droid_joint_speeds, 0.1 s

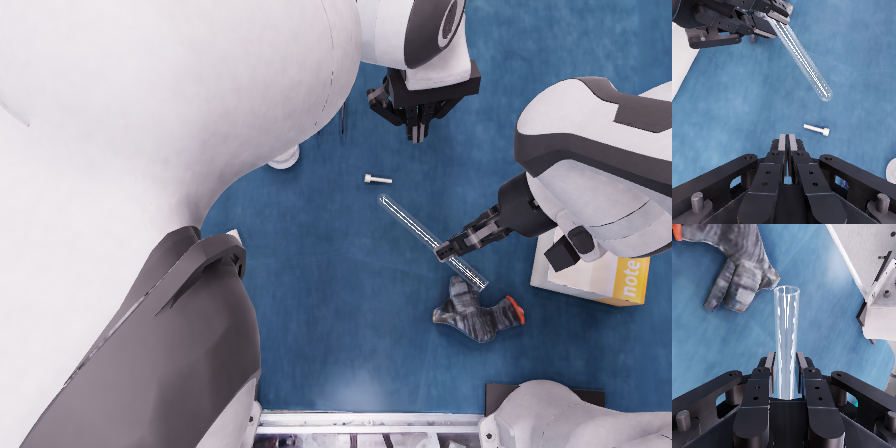R joints 21 -9 -11 -165 48 128 69, 242 -92 100, -33 56 -76, -47 60 65, 18. L joints -22 10 -8 -128 -17 123 104, 389 -31 143, -34 -12 -93, -24 97 -4, 1. Camera 120 59 846, 19 1 -98, 7 -100 0

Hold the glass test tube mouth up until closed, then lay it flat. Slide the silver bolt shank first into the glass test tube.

[-0.17, 0.01, -0.11, 0.22, -0.36, -0.48, 0.59, 1.00, 0.00, -0.09, 0.04, -0.31, -0.06, 0.31, -0.21, 0.60]
